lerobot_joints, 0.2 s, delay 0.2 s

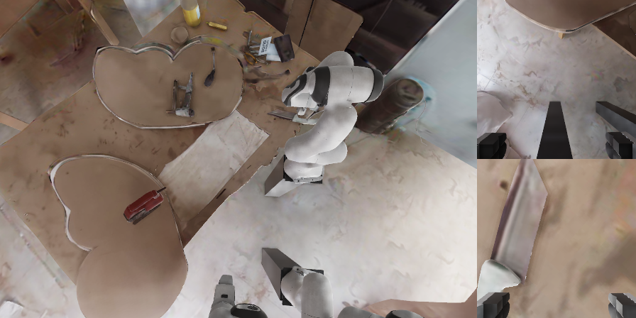R joints -89 7 0 -161 1 167 -47, 9 -668 68, 1 2 -100, 3 -100 -2, 77. L joints 0 -38 0 -158 -1 120 45, 331 302 305, -1 -1 -100, 0 -100 1, 78. Camera 304 2 1289, 2 -25 -97, -100 -7 0
{"right_j1.pos": -88.5, "right_j2.pos": 7.4, "right_j3.pos": 0.3, "right_j4.pos": -161.0, "right_j5.pos": 1.4, "right_j6.pos": 167.2, "right_j7.pos": -46.5, "right_grip.pos": 99, "left_j1.pos": 0.3, "left_j2.pos": -37.5, "left_j3.pos": -0.3, "left_j4.pos": -157.8, "left_j5.pos": -0.9, "left_j6.pos": 119.6, "left_j7.pos": 45.2, "left_grip.pos": 100}

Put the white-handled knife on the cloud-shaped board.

{"right_j1.pos": -94.5, "right_j2.pos": 2.3, "right_j3.pos": 0.4, "right_j4.pos": -171.9, "right_j5.pos": 1.3, "right_j6.pos": 174.1, "right_j7.pos": -43.0, "right_grip.pos": 100, "left_j1.pos": 0.3, "left_j2.pos": -37.5, "left_j3.pos": -0.3, "left_j4.pos": -157.8, "left_j5.pos": -0.9, "left_j6.pos": 119.6, "left_j7.pos": 45.2, "left_grip.pos": 100}
